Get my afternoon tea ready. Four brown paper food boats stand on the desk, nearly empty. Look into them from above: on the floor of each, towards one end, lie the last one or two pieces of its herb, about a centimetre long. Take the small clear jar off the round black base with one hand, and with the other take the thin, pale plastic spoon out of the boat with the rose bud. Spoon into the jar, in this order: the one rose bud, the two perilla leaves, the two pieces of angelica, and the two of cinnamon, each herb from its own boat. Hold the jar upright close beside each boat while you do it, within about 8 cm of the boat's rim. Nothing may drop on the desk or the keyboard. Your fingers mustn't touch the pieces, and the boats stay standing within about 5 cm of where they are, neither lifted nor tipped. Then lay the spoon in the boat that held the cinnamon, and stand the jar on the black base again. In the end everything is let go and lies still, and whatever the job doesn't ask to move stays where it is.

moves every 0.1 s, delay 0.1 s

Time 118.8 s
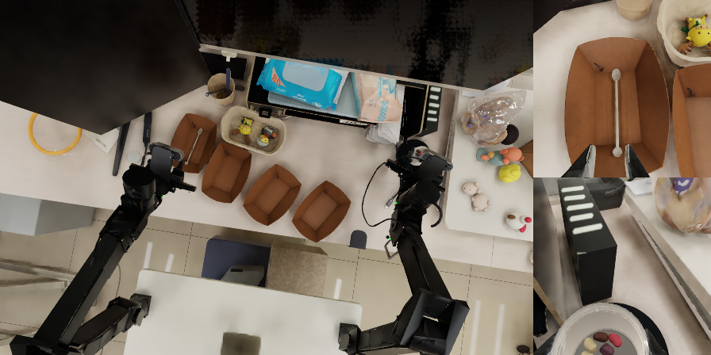C587 R609718284543541581588499453049 L440706277524571566594500466023

R505509504
R504508502
R503506500
R503502500
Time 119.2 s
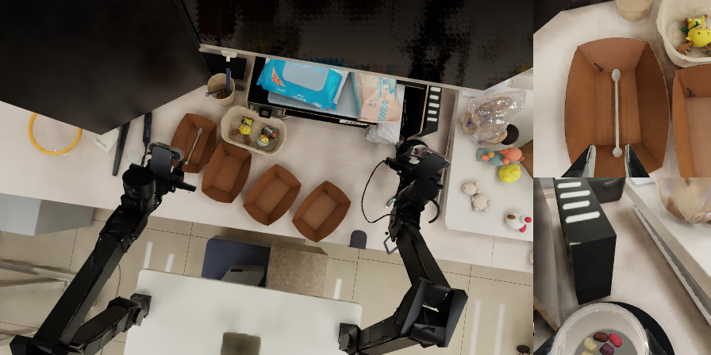C587 R610722285543541581588499453049 L440706277524571566594500466023

R503501499
R502501499
R502501499
R502501498
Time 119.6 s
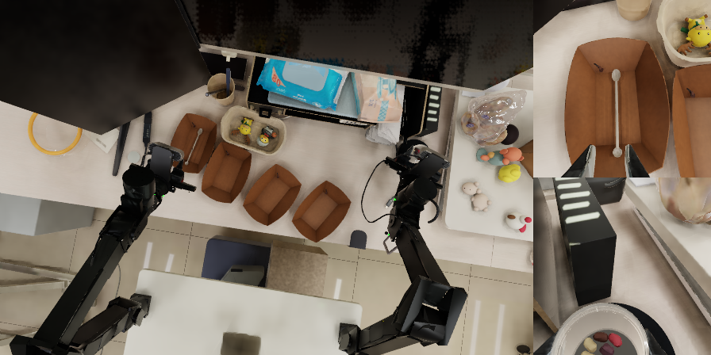C587 R610722286543540581588499453049 L440706277524571566594500466023

R502501498
R502501499
hold
hold
hold
